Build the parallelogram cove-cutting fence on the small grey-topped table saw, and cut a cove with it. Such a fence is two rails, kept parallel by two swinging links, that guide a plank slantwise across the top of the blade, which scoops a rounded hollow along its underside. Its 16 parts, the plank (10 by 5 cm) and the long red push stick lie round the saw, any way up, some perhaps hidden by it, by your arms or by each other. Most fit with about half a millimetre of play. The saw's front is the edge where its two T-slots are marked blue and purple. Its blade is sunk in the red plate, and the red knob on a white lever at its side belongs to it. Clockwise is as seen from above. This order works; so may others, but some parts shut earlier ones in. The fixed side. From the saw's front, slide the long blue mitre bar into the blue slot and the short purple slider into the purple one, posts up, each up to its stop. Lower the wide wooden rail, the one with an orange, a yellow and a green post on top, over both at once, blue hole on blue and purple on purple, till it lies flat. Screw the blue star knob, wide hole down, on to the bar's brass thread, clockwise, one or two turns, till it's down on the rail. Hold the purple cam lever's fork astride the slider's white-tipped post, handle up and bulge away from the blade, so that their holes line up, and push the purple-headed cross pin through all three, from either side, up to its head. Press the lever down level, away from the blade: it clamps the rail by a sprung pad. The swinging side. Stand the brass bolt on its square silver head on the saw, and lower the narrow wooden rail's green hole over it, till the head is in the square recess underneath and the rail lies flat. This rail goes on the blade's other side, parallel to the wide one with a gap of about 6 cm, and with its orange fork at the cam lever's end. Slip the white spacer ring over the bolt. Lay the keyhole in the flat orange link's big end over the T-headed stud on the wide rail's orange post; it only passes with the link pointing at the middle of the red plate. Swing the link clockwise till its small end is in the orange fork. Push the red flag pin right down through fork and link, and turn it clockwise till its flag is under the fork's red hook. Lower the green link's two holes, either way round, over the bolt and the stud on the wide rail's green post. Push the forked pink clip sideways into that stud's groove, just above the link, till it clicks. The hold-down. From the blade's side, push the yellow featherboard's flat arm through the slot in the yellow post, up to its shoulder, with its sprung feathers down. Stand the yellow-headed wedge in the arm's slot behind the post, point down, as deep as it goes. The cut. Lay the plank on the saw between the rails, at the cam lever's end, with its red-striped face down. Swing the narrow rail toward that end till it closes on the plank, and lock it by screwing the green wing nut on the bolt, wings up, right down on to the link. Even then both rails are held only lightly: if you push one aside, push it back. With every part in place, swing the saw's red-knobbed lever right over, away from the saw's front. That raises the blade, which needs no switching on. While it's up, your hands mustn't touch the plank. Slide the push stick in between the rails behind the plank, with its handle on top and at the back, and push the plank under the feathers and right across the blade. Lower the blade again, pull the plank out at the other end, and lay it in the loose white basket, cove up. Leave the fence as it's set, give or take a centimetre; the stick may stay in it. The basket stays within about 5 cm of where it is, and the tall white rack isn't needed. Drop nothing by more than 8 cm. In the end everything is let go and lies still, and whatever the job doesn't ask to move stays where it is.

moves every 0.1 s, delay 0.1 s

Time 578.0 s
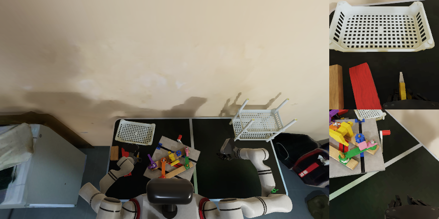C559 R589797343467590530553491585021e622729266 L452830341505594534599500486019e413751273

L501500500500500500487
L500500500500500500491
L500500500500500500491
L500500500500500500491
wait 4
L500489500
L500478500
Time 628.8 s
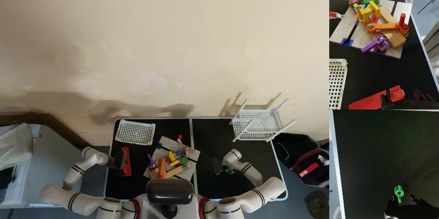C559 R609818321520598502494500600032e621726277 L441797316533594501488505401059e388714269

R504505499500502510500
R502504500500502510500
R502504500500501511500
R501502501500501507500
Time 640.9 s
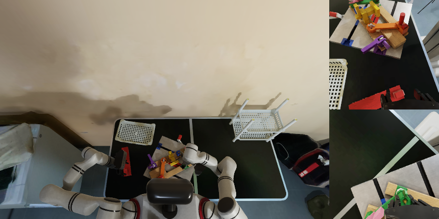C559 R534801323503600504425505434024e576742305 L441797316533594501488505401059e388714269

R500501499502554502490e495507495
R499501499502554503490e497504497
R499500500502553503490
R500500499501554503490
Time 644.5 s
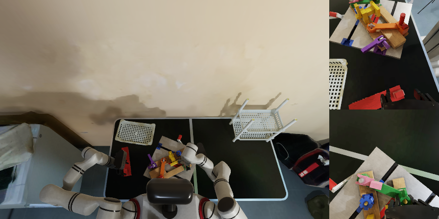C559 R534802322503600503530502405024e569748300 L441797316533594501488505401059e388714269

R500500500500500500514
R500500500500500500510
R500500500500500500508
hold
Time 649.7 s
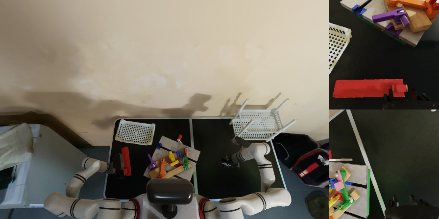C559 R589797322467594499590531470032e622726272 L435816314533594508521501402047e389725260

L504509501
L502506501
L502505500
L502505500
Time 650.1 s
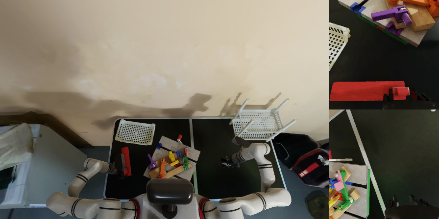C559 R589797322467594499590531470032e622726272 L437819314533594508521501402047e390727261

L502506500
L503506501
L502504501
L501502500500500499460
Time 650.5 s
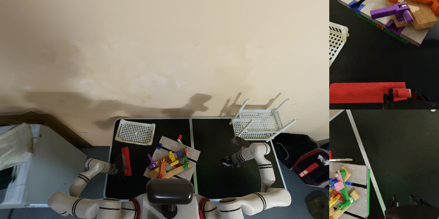C559 R589797322467594499590531470032e622726272 L438822315533594508521501402047e391728261

L500501500500499500460
L500500500499499500466
L500500500500500500466
L501500499500500500466
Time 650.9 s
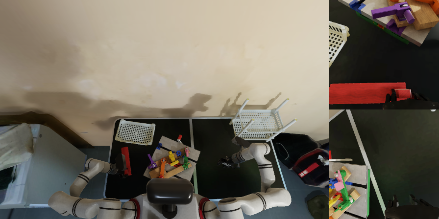C559 R589797322467594499590531470032e622726272 L438822315533594508522500402035e391729261

hold
hold
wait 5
R491498508502501502500 L500489500
R483497515503503503500 L500479500
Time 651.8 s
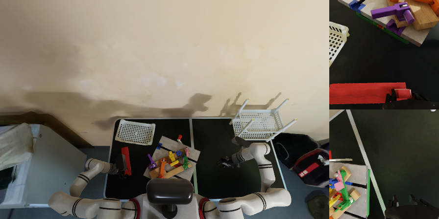C559 R589797323466594499590532469032e622727273 L438821314533594508522500402035e391728262

R476497522504502503500 L498472501501507501490
R473497524503501502500 L497470499501513503490
R472497525503500502500 L497469497501516503490
R472497525503500502500 L497469494501518503490
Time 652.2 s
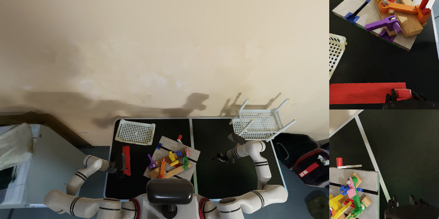C559 R580795331463593504587536467032e619728277 L438811313532595504510501400035e389722263

R473498524502501502500 L497470489501518503490
R472498524502501502500 L497470487501518503490
R472498524 L496473484500518502490
R472499524502500501500 L496475483500519502490
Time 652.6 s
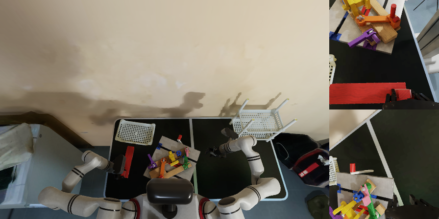C559 R570795340461592508586539466032e615730285 L437799308529596496483501401035e387713266

R472499525502500501500 L496478481500518502490
R472500524502501502500 L496480481500518501490
R471500524 L496483480500518501490e499494498
R472501523502500501500 L496486480500518501490e499497498
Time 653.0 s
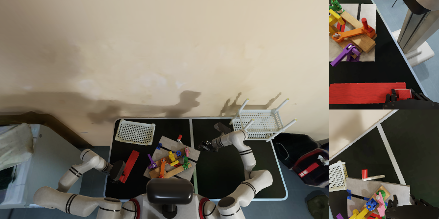C559 R559794349459591510584542466032e609731293 L436791300525596488458500409035e386707266

R471501524503500501500 L497492479499518500490
R471502523502501502500 L496495480498518500490
R471503523 L496499482498518499490
R471504523502500502500 L497502483499518499490
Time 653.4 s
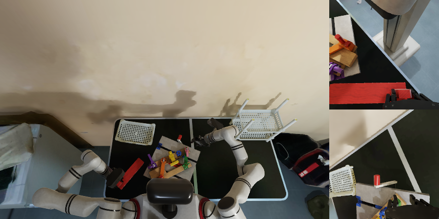C559 R548795359458590513583544465032e602731300 L435788291521596481435499424035e386707266

R470506522503500502500 L498508486499518499490
R471508521502501502500 L498513488498518499490
R472511519502501502500 L499518492498518498490
R474513517503501502500 L500519496498516498490
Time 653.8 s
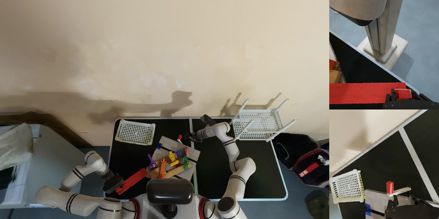C559 R538798367455588517581548465032e593732305 L435792285517595473417499444035e387710268

R482510510 L500513499499510499490
R487511506 L500510501500504499490e503513501
R489513505 L500510501e502513498
R489513503501500501500 L500510501
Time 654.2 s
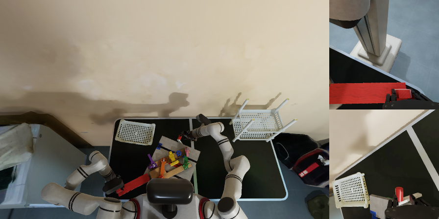C559 R532803372454587519580549465032e588734307 L435798284515594470411500455035e388715270

R491510503 L500509501
R494509501 L500505501
R495508500
R494506501
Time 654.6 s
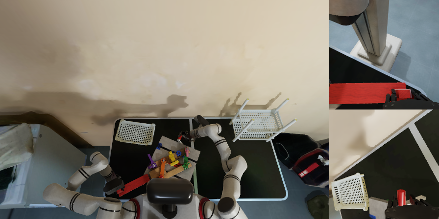C559 R529807373453586520579551465032e586735307 L435801284515594470411500455035e389718269

R495506501
R495506501
R494506501
R495504500
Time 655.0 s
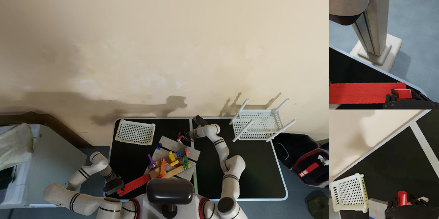C559 R528809373453586520579551465032e584736307 L435801284515594470411500455035e389718269

R497501500500500500467
R499500500500500499467
R499500499500500499479
R499501499500500500479
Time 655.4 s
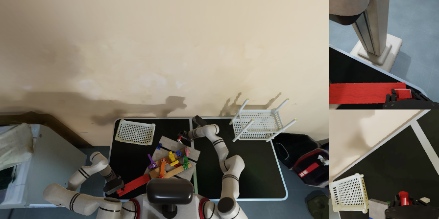C559 R527810373454586520579550465021e583736307 L435801284515594470411500455035e389718269

R499501499500499500479
hold
hold
hold
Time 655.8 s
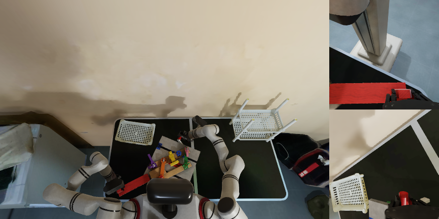C559 R527810373454586520579551466021e583736307 L435801284515594470411500455035e389718269

hold
R506497496
R513494493
R520493490
R522494489
R524497488
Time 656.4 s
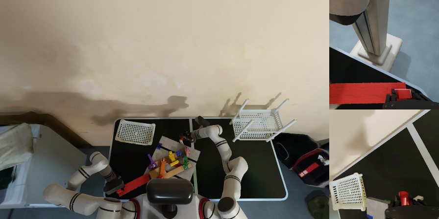C559 R532808371454586520579551466021e588736305 L435801284515594470411500455035e389718269

R524500488
R516501491
R514503492
R514504492
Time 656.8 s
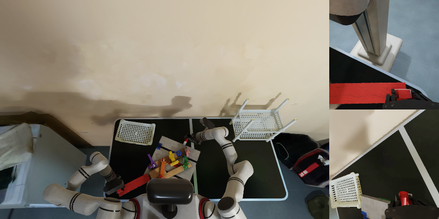C559 R538807369453586520579551466021e593737302 L435801284515594470411500455035e389718269

R515505492
R513505493
R512505493
R511506494
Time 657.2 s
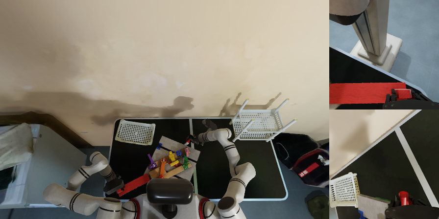C559 R542808367453586521579551466021e595738300 L435801284515594470411500455035e389718269

R510506494
R510506494
R511506494
R508505495
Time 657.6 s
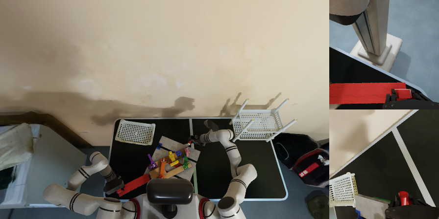C559 R545809366453586520579551466021e597738298 L435801284515594470411500455035e389718269

R505504497
R503503497
R503503497
R504503498
R503503498
R503503498
R503503498
R503503498 L503501502500501500490
R503503498 L506503504
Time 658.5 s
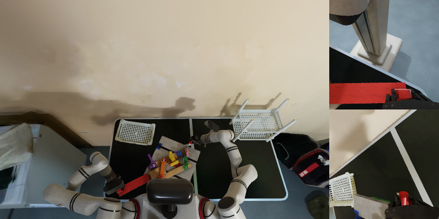C559 R545809365453586520579551466021e597738298 L435801284515594470411500455035e389718270

R503503498 L508503505
R503503498 L508502504
R503503498 L509501504
R503503498 L509501504
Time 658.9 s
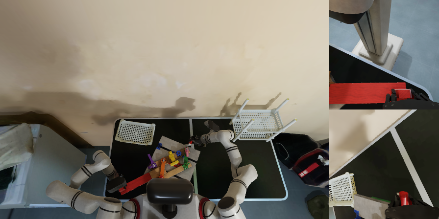C559 R545809365453586520579551466021e597738298 L438802286515594470411500455035e390720273

R503503498 L509500504
R503503498 L509500503
R503503498 L510500503
R503503498 L510501504
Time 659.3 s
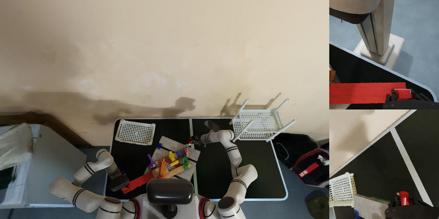C559 R545809365453586520579551466021e597738298 L441801288515594470411500455035e392721276

R503503498 L509501504
R503503498 L509500504
R503503498 L509500504
R503503498 L509500504
